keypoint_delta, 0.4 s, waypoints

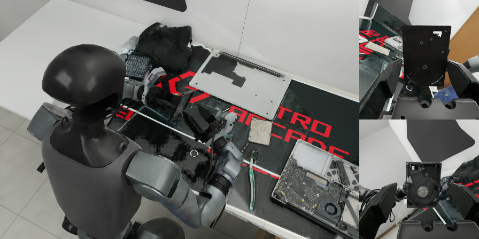R 40 715 524, -61 -33 72, 49 55 67, 82. L -3 725 551, 86 -15 -49, -49 -55 -68, 70. Camera 864, 0 82 57, 100 0 0

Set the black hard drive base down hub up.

R479499520501501502501502501 L500500500506506508495494493
